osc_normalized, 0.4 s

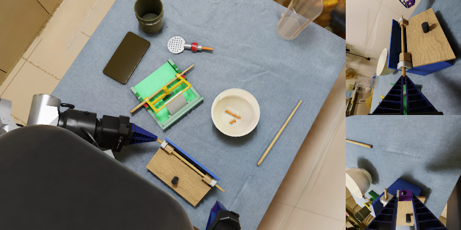R 137 -207 82, 49 14 -86, -86 -2 -50, 26. L 204 27 84, 36 -88 -32, -57 7 -82, 6. Camera 167 -56 904, 14 9 -99, 52 -85 0

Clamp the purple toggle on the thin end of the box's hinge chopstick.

[0.137, -0.029, 0.027, -0.003, -0.447, -0.083, 1.00, 0.000, 0.000, 0.000, 0.000, 0.000, 0.000, 1.00]
